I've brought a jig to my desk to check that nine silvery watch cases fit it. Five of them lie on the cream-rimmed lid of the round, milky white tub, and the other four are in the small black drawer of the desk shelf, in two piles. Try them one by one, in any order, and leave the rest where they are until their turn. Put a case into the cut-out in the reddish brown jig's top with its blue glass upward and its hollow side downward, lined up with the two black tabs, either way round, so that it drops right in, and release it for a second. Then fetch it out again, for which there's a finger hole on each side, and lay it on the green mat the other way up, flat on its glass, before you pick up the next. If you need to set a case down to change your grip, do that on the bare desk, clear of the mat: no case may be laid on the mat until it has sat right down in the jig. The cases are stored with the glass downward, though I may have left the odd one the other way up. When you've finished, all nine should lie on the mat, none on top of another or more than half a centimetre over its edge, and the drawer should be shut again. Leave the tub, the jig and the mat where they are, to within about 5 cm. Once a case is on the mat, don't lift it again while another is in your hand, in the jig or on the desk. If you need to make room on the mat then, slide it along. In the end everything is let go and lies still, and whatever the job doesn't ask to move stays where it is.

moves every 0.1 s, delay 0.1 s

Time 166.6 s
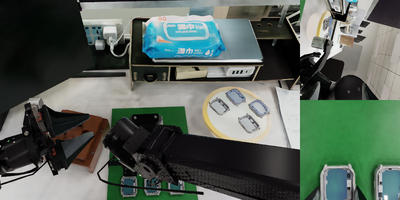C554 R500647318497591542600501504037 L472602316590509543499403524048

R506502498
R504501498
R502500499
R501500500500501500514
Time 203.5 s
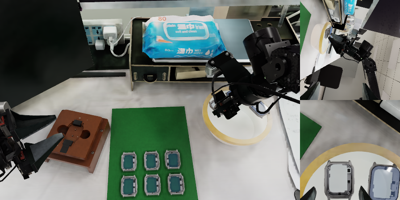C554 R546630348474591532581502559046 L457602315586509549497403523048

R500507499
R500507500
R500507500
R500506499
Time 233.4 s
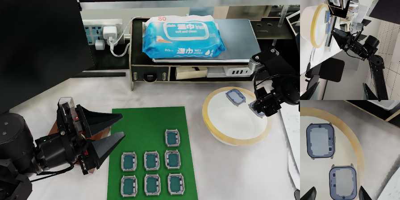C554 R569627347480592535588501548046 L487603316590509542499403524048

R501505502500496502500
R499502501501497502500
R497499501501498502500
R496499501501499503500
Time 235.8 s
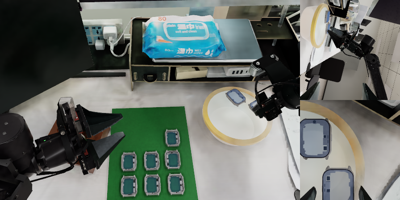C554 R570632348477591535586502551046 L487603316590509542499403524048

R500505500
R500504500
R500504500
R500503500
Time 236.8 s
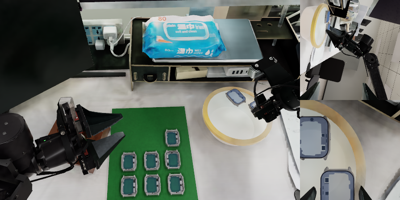C554 R570633348477591534586503551046 L487603316590509542499403524048

R500500500500500500483
R500500500500500500491
R500500500500500500493
R500500500500500500493
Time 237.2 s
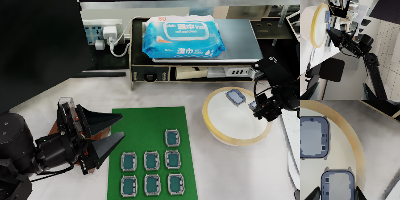C554 R570633348477591534586503551036 L487603316590509542499403524048

R500500500500500500493
R496492497500502500490
R493483493500503500490
R486481484500505499490
R479483477500506499490
R477488472499507500490
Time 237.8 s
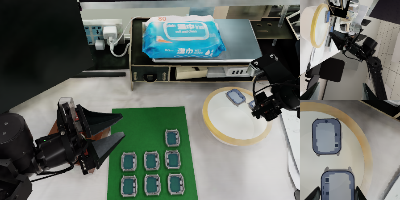C554 R567628344478591535588503548036 L487603316590509542499403524048

R478493471499508500490
R478495471500508499490
R478497472501508499490
R485497482501506500490
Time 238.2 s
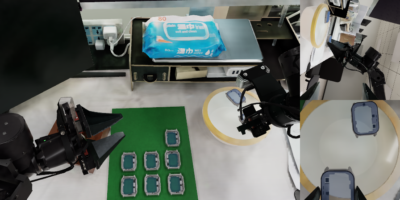C554 R557626332481592535591503542036 L487603316590509542499403524048

R486499483501507500490
R482502478501507499490
R477503473501507499490
R485501483501506500490
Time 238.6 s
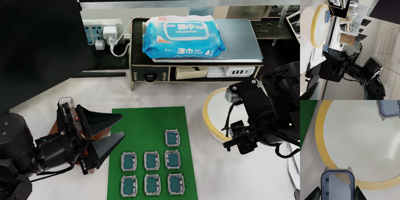C554 R550626323483592536593502538036 L487603316590509542499403524048

R487505484502507500490
R484510480502508499490
R479512476501508499490
R481515480502510500490
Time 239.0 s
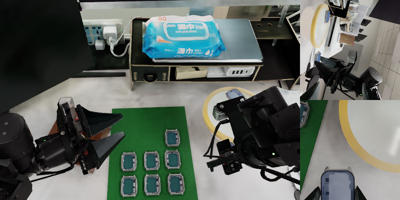C554 R543629314486592537595502532036 L487603316590509542499403524048

R484518482502511500490
R492512490502509500490
R496511496502509500490
R497515497502510499490
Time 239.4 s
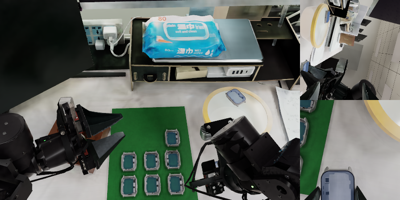C554 R537635307489592538597502524036 L487603316590509542499403524048

R496518496502510499490
R498516498502511499490
R500508501503508500490
R502508501503507500490
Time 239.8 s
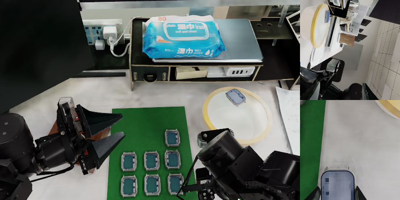C554 R536641305493592539599501514036 L487603316590509542499403524048

R502509502502507499490
R502509502502507499490
R502505502502505499490
R502505502502503499490
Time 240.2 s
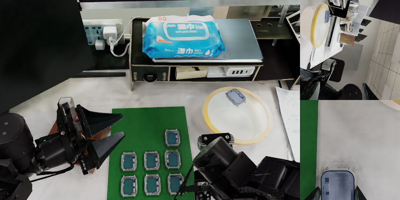C554 R536644304496591540600501508036 L487603316590509542499403524048

R503506502502502499490
R503507502
R503507502
R503505502
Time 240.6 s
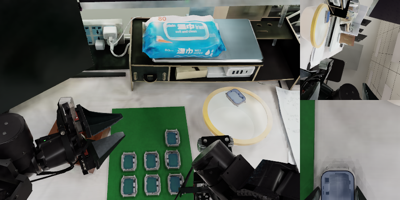C554 R536647304496591540600502507036 L487603316590509542499403524048

R503502502
R502501502
R503501502
R503500502
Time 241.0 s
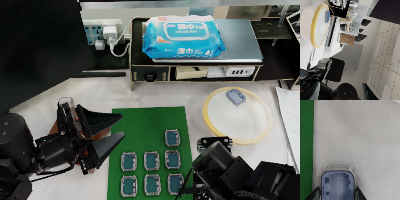C554 R536648304496591541600502506036 L487603316590509542499403524048

R502500501
hold
hold
hold
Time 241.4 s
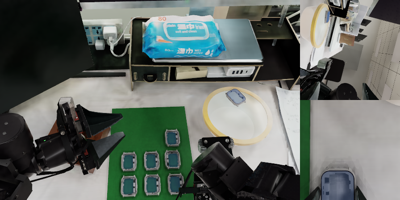C554 R537648305497591542600501505036 L487603316590509542499403524048

R500500500500500499514
R500500500500500499510
R500500500500500500506
hold
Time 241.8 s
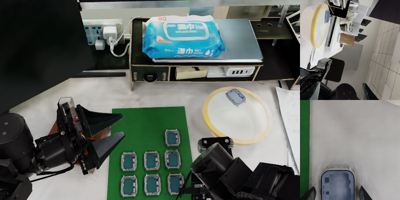C554 R537648305498591542600500505046 L487603316590509542499403524048

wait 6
R501487500500501503500 L511508497501501508500
R501475501500501506500 L521515494502501516500
R505468503499502510500 L527523492502501519500
R510469503499502512500 L527528492502500518500
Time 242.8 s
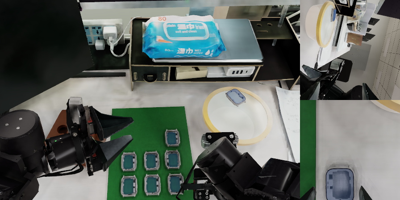C554 R537641305493590543600506504046 L493605315590519540510403523048

R512470502499502513500 L527528492502500517500
R506481501499500509500 L516519497501499511500
R506485502499500509505 L517518497502499511500
R509483503499501511505 L523521496502500513500
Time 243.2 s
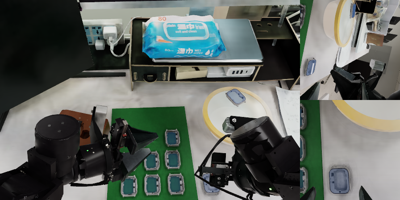C554 R541632307482589542598520499047 L503613312585534539528406522048

R512478505499502513500 L529525492502501515500
R506485502499500509500 L517519496501499511500
R506486502500500510500 L517519496502499512500
R509483503500500514500 L522521496502500516500
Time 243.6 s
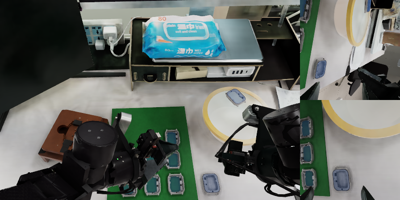C554 R545625309471586542594534495051 L512619310580546538541411520048

R508483504500501513500 L523521493502501515500
R506484503500501516500 L519523494502501518500
R507482504500501519500 L520524495503501521500
R507482505500502522500 L519522494503501524500
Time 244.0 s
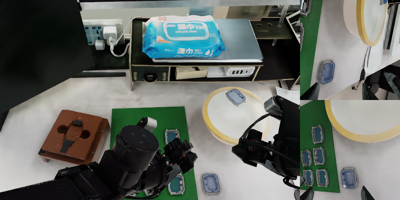C554 R549619311458580543586550490051 L522626308571560538558421518048

R505484504501502522500 L514522494502501525500
R503485503501502522500 L509519495502501525500
R502485503501502523500 L506518496503501525500
R501486503501502523500 L503516496503501525500
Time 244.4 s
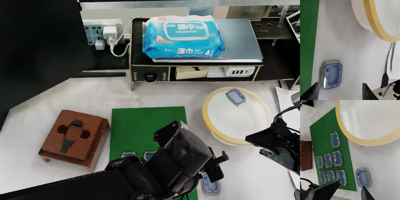C554 R552614313441567545569571484051 L531631306552577537578440514048

R500487502502503523500 L502515497503501526500
R500487502502503523500 L500514497502501526500
R501486503502503523500 L499514497502502526500
R501486503502502523500 L498514497502502526500
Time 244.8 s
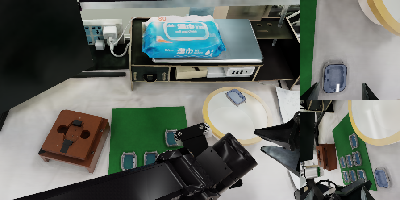C554 R554610314428549549545587480051 L536635305530588537593464511048

R501486503502502522500 L497513497503502526500
R499489502502501515500 L494509497502501518500
R500490501502501513500 L493508498502501515500
R501491501501501514500 L495507501502500514500
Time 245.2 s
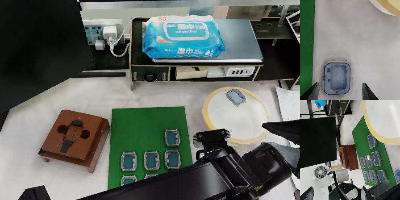C554 R555607315421532553523595478051 L538639303509592538599487509048

R501490501501501515500 L496508501503501515500
R500491501502500510500 L494507498502501511500
R501491500502500511500 L493503499501500507500
R502491500501501514500 L494500502501500504500
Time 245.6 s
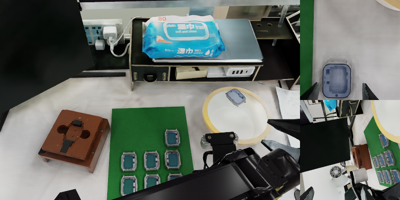C554 R556605316419520556508597477051 L539641303499592538600498507048

R502490500502501513500 L494501502502500503500
R500490500503500508500 L493501502502499503500
R499494500502499503500 L494500502501499503500
R499498499 L496499501
